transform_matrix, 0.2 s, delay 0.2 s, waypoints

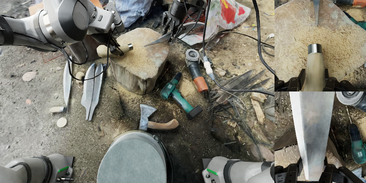R 616 -142 211, -16 21 -96, -84 -54 2, 44. L 512 90 228, 16 -40 -90, -93 -37 0, 42. Camera 70 -1 711, 43 1 -90, 2 -100 0
right matrix: 0.513 -0.844 -0.157 0.616 -0.816 -0.536 0.215 -0.142 -0.265 0.018 -0.964 0.211; gripper: 0.044
left matrix: 0.333 -0.930 0.158 0.512 -0.840 -0.369 -0.398 0.090 0.428 0.000 -0.904 0.228; gripper: 0.042

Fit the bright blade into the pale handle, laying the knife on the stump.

right matrix: 0.525 -0.834 -0.169 0.608 -0.798 -0.552 0.243 -0.111 -0.296 0.007 -0.955 0.223; gripper: 0.004
left matrix: 0.343 -0.925 0.164 0.510 -0.835 -0.380 -0.397 0.091 0.429 -0.001 -0.903 0.229; gripper: 0.003
